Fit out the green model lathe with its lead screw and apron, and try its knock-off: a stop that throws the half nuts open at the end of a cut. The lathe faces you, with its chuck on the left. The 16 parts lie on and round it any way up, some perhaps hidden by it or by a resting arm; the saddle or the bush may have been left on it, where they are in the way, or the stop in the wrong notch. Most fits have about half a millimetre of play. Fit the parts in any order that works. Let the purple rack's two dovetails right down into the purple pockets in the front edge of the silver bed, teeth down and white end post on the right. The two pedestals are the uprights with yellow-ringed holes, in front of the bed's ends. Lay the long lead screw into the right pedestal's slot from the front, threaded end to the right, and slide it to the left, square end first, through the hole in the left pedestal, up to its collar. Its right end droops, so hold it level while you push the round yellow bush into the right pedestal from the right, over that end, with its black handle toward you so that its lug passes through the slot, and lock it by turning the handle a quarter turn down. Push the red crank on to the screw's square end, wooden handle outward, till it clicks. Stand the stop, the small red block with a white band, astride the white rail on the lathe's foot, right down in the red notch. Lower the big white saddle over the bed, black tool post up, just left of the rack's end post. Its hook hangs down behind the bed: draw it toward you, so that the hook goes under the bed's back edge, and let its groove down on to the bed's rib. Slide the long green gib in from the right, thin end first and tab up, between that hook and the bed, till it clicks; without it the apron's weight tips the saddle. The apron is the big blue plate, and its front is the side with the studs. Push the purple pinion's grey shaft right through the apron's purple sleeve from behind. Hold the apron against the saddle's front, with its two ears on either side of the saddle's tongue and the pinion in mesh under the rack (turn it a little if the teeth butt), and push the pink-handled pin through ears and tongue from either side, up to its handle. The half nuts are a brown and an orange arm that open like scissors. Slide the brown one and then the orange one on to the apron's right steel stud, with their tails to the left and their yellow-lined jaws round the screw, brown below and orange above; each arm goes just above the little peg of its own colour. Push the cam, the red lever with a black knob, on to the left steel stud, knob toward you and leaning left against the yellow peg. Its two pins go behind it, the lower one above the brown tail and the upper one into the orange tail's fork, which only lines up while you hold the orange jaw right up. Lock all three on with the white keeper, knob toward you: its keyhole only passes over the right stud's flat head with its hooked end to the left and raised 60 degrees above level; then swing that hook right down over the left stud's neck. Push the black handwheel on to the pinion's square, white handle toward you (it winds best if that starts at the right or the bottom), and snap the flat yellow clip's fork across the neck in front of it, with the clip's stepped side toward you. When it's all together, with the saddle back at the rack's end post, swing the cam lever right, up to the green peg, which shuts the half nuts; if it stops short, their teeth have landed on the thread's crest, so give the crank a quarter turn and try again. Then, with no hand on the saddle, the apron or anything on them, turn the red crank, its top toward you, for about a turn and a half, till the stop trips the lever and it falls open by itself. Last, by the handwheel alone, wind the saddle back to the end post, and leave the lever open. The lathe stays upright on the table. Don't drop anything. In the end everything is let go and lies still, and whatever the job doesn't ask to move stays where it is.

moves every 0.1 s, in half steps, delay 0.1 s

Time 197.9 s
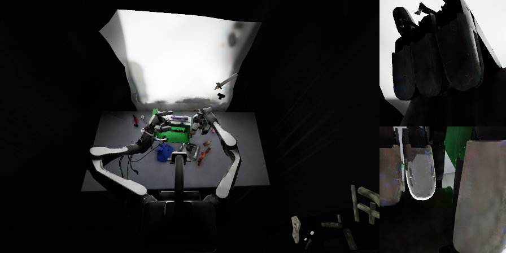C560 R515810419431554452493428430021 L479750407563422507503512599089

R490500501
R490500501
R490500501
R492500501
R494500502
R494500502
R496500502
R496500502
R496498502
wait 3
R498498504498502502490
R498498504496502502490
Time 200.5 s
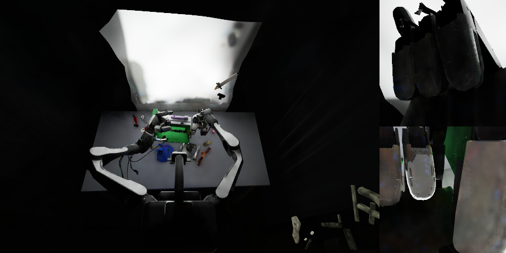C560 R514810420431556455492432427021 L479750407563422507503512599089

R498500502490500501490
R498502502486500501490
R498502502486502501490
R498500504488504501490
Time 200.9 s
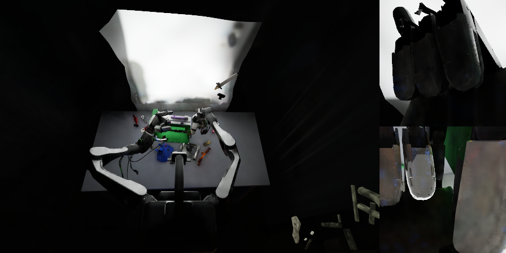C560 R514810420430551450494426433021 L479750407563422507503512599089

R498500504
R500498506500502498490
R500500504508500499490
R498500502512500499490
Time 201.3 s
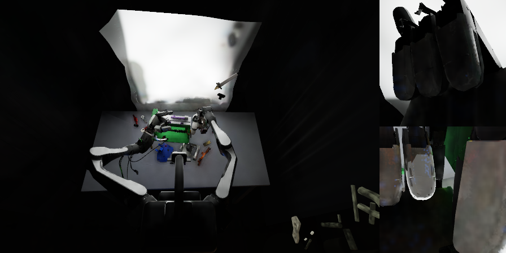C560 R514810419430551450492424435021 L479750407563422507503512599089

R502500502512498501490
R500502502508498501490
hold
hold
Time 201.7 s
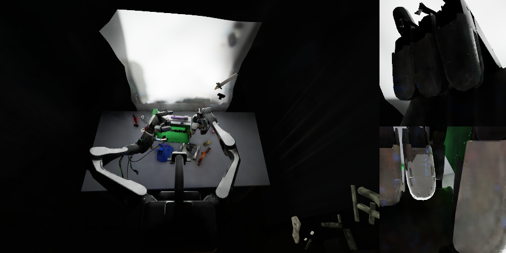C560 R514810419430553452492427432021 L479750407563422507503512599089

hold
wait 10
R498500502516500499490
R498500502530502496490
R496500502542496497490
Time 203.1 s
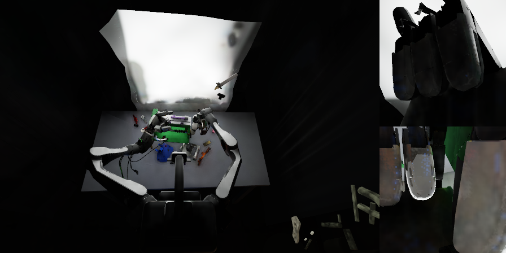C560 R514810419430558458488433427021 L479750407563422507503512599089

R494500500544492499490
R494502498544492499490
R495500492540492497490
R497500488539492495490
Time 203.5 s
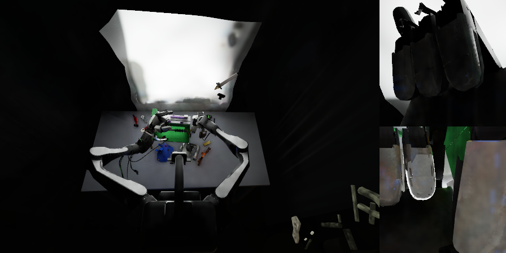C560 R513810421431570478488460409021 L479750407563422507503512599089

R499502486537496495490
R499502486537496495490
R499502486537498493490
R503502488537500493490
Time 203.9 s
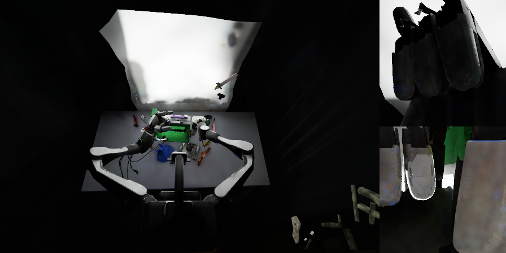C560 R513810422433575498488487401021 L479750407563422507503512599089

R503500490537500493490
R501502490537500493490
R499502490537500493490
R499502490522502496490
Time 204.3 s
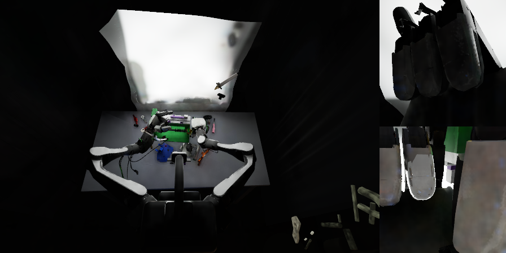C560 R513810422436575518489515402021 L479750407563422507503512599089

R499502490506502498490
R499502492
R499502492
R499502492
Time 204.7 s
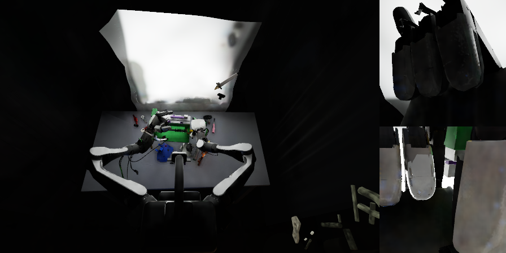C560 R513810422436574522488518402021 L479750407563422507503512599089

R499502492
R498500494
R498500494
R498500496
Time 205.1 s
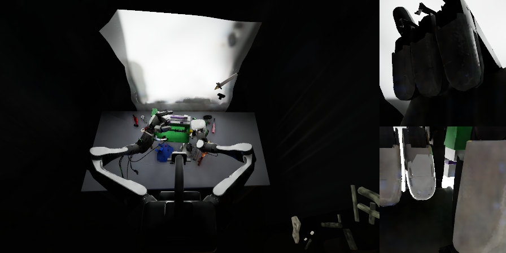C560 R513810421436574522488518402021 L479750407563422507503512599089

hold
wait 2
R498500500500500500519
R498500500500500500519
R498500500500500500515
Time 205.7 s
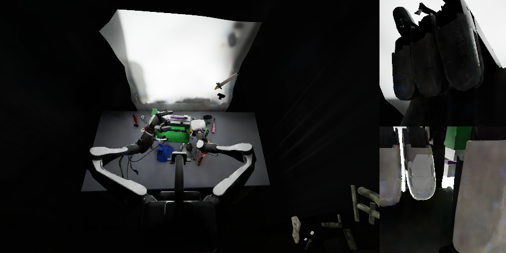C560 R513810420437575521489518402024 L479750407563422507503512599089

R502498504500500500509
R504498506502502500506
R504498506502502500505
R506498506
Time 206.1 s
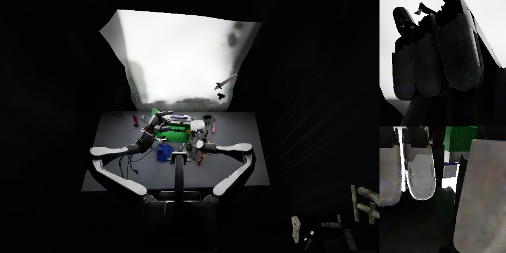C560 R512811420436575520489517402029 L479750407563422507503512599089

R506498506
R506498504
R506498504
R506498504
R506498504
R504498504
R504498502
R504498502
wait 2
R506486500
R510472499
R516462499488500501500
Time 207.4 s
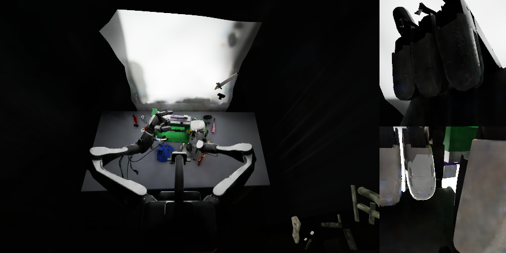C560 R513809419437575520489517402029 L479750407563422507503512599089

R518456501478500502500
R521458508471500506500
R523466514469500506500
R517476515467498505500
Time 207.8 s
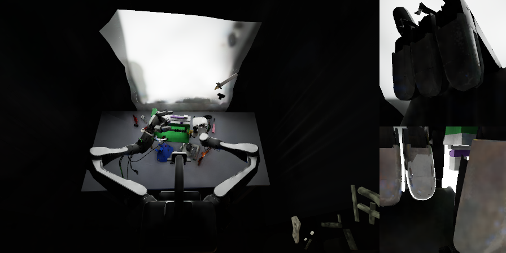C560 R516804418436577503490495401029 L479750407563422507503512599089

R517480517467500507500
R515486519467502507500
R518492522467502505500
R516500521467502505500
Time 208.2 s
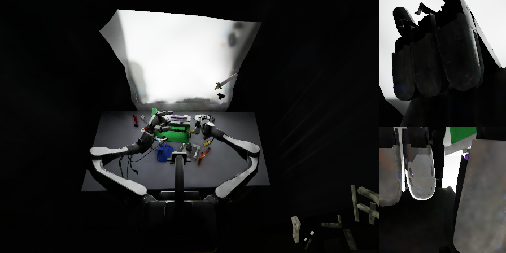C560 R520802419435574482492469405029 L479750407563422507503512599089

R519508520467504505500
R521518520466506503500
R523526518464506503500
R505528514472506502500
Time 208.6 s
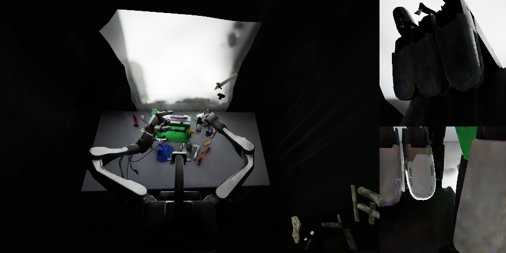C560 R523805420433564463495446416029 L479750407563422507503512599089

R489526513482504501500
R474520504490502499500
R470512502
R472506498
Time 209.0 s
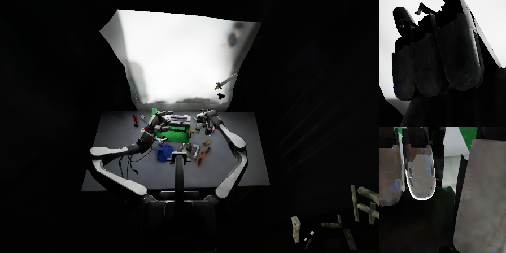C560 R519809422431561460493440420029 L479750407563422507503512599089

R478506496502498500500
R484506497
R492504499
R488502499
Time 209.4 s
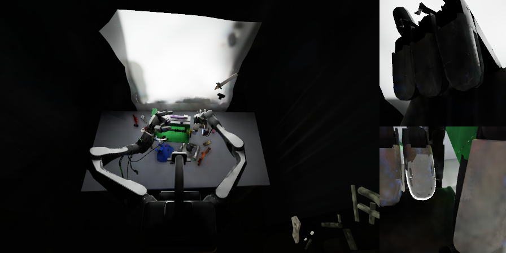C560 R517810421432561460493440420029 L479750407563422507503512599089

R486504501
R484504501
R488504501
R496502502
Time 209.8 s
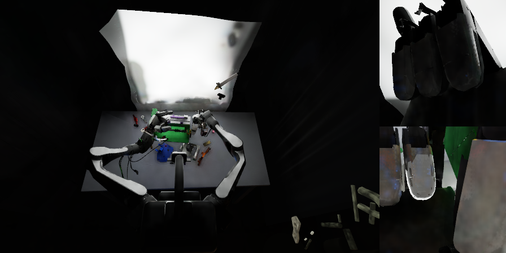C560 R514811421432561459494440420029 L479750407563422507503512599089

hold
hold
hold
R502500502500502500469
R502500500500502500469
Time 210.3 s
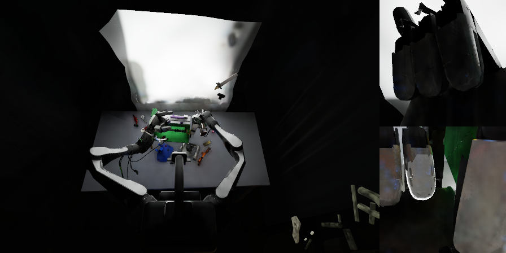C560 R513811421432561460493439421021 L479750407563422507503512599089

R502500500500500500483
R502500502502500500484
R500500502500500500484
hold
hold
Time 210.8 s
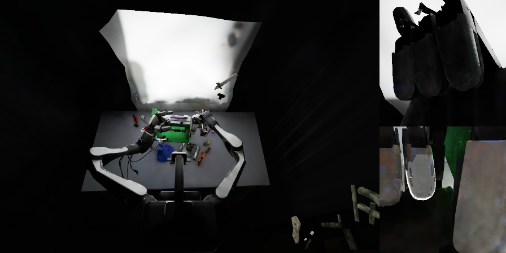C560 R513811421431560459493439421021 L479750407563422507503512599089

hold
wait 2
R502500500514500499490
R500500500526500498490
R498500498534494499490
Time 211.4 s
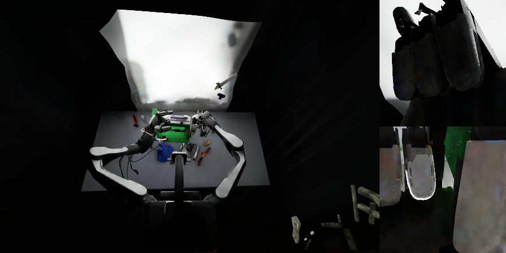C560 R513811420431564465490445417021 L479750407563422507503512599089

R498500498536494497490
R498500496536494497490
R497500490534494497490
R499500488532494497490
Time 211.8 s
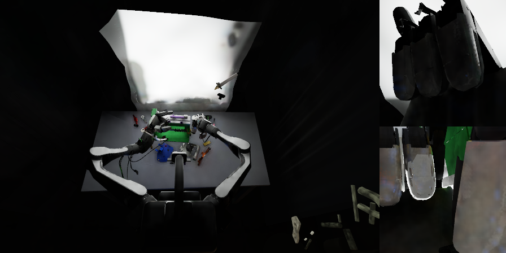C560 R513811422433572483490469405021 L479750407563422507503512599089

R501502488531496494490
R499502488530498496490
R497502488530500496490
R499502488530500496490
